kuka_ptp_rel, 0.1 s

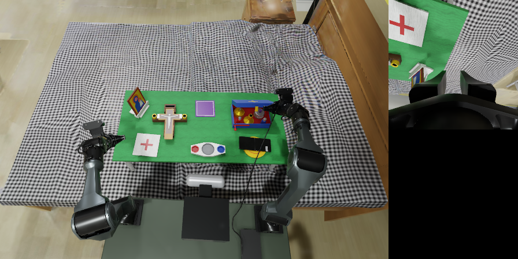R joints -12 109 -77 25 27 -34, 502 -354 439, 65 6 -75, -7 100 1, 15. L joints 21 68 -42 2 39 0, 262 397 460, 49 18 -85, -34 94 0, 21. Camera -138 21 1347, 47 1 -88, 5 -100 2

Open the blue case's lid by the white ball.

R: PTP_REL {A1 0.48, A2 1.64, A3 -3.89, A4 -1.62, A5 1.23, A6 2.12}
R: GRIP(10.1)
L: GRIP(22.4)
